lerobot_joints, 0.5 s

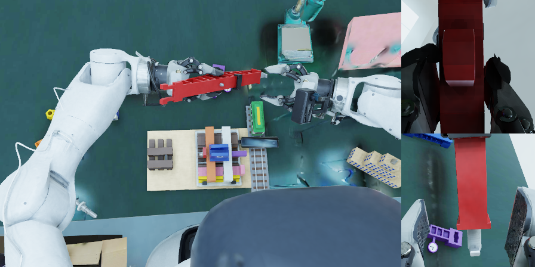R joints 19 -35 -44 -91 -51 -10 -41, 479 -121 303, 31 93 -18, 80 -15 58, 60. L joints 23 -67 -23 -51 -80 37 -70, 481 -11 328, -14 -99 -2, 79 -12 60, 28. Camera 170 52 1050, 26 -2 -97, -7 -100 0
{"right_j1.pos": 18.9, "right_j2.pos": -35.0, "right_j3.pos": -44.3, "right_j4.pos": -90.7, "right_j5.pos": -50.7, "right_j6.pos": -9.5, "right_j7.pos": -41.3, "right_grip.pos": 50, "left_j1.pos": 22.9, "left_j2.pos": -67.0, "left_j3.pos": -22.5, "left_j4.pos": -51.3, "left_j5.pos": -79.6, "left_j6.pos": 37.4, "left_j7.pos": -69.6, "left_grip.pos": 23}

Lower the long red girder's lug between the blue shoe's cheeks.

{"right_j1.pos": 18.0, "right_j2.pos": -37.9, "right_j3.pos": -43.7, "right_j4.pos": -88.6, "right_j5.pos": -51.4, "right_j6.pos": -8.5, "right_j7.pos": -41.7, "right_grip.pos": 50, "left_j1.pos": 22.9, "left_j2.pos": -67.0, "left_j3.pos": -22.5, "left_j4.pos": -51.2, "left_j5.pos": -79.6, "left_j6.pos": 37.4, "left_j7.pos": -69.7, "left_grip.pos": 0}
